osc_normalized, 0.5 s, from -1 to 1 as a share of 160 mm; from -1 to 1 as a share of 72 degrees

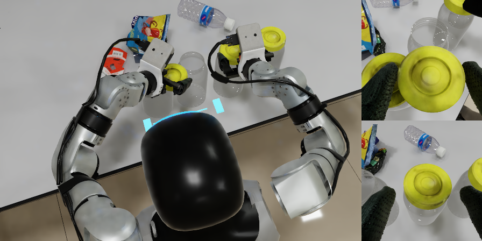R 397 -206 167, 86 -2 -50, -2 -100 1, 74. L 378 -45 166, 51 -61 -60, -76 -65 2, 68. Camera -213 107 967, 50 -15 -85, -28 -96 0

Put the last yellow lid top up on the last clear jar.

[-0.007, -0.464, 0.082, 0.002, -0.140, 0.001, -1.00, 0.189, -0.226, 0.004, -0.002, 0.000, -0.003, -0.67]
